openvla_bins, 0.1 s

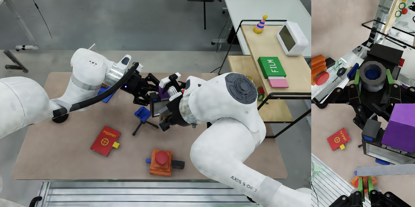R 38 62 673, -37 26 89, 75 -48 45, 11. L 24 -19 761, 88 43 23, 48 -70 -52, 47. Camera 879, 2 -53 -85

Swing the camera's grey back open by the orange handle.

133 130 126 128 118 117 1 128 128 128 128 128 128 21
